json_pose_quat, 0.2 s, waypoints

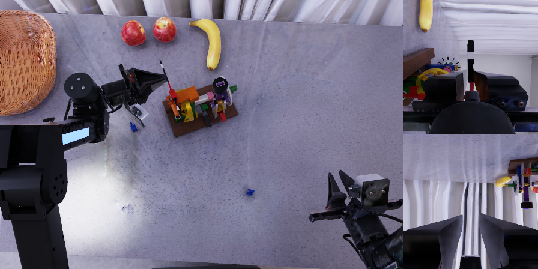R 259 -287 190, 91 9 -41, -10 99 0, 21. L 523 83 159, 32 -95 0, 1 0 100, 11. Camera 156 -5 766, 34 -1 -94, -3 -100 0
{"right": {"position": [0.259, -0.287, 0.190], "rotation": [0.543, -0.043, 0.838, 0.027], "gripper": 0.021}, "left": {"position": [0.523, 0.083, 0.159], "rotation": [0.697, 0.699, 0.120, 0.111], "gripper": 0.011}}

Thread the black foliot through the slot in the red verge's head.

{"right": {"gripper": 0.020}, "left": {"position": [0.517, 0.081, 0.159], "rotation": [0.696, 0.698, 0.122, 0.116], "gripper": 0.000}}
